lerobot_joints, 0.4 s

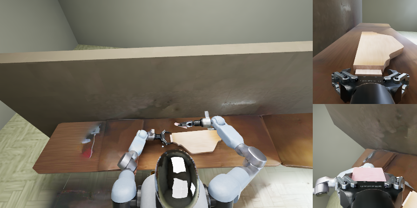R joints -6 38 -38 68 82 -35 -60, 540 -121 268, 12 96 -25, 59 -27 -76, 91. L joints 18 -82 12 -27 -13 -22 65, 540 -82 17, 4 -93 -37, -100 -5 0, 103. Camera -85 52 1346, 62 0 -79, -3 -100 -2
{"right_j1.pos": -6.0, "right_j2.pos": 38.1, "right_j3.pos": -38.4, "right_j4.pos": 67.9, "right_j5.pos": 82.3, "right_j6.pos": -35.4, "right_j7.pos": -59.7, "right_grip.pos": 88, "left_j1.pos": 18.4, "left_j2.pos": -82.3, "left_j3.pos": 11.6, "left_j4.pos": -26.7, "left_j5.pos": -12.7, "left_j6.pos": -21.9, "left_j7.pos": 64.9, "left_grip.pos": 100}

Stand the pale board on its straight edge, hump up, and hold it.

{"right_j1.pos": -6.0, "right_j2.pos": 38.1, "right_j3.pos": -38.4, "right_j4.pos": 67.9, "right_j5.pos": 82.3, "right_j6.pos": -35.4, "right_j7.pos": -59.7, "right_grip.pos": 48, "left_j1.pos": 17.1, "left_j2.pos": -84.9, "left_j3.pos": 12.1, "left_j4.pos": -23.0, "left_j5.pos": -12.0, "left_j6.pos": -23.0, "left_j7.pos": 63.8, "left_grip.pos": 100}
